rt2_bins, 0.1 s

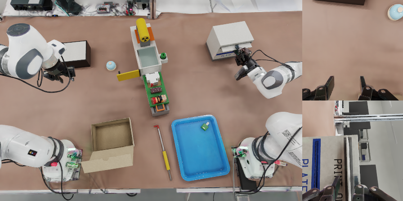R 588 -493 143, 90 43 1, 0 -1 100, 26. L 333 445 252, 0 0 -100, 22 -98 0, 46. Camera -86 18 1053, 35 1 -94, -1 -100 -1

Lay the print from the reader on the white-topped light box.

0 128 128 128 128 129 127 255 128 128 128 128 128 128 114
